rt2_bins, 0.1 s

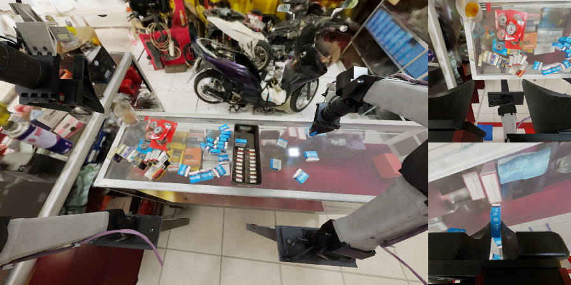R 397 -382 54, 26 -9 -96, -28 -96 1, 15. L 274 353 300, 47 -2 -88, -1 -100 1, 87. Camera 53 5 550, 47 5 -88, 6 -100 -2

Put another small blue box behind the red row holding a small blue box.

0 126 142 134 127 128 150 255 128 128 128 128 128 128 0
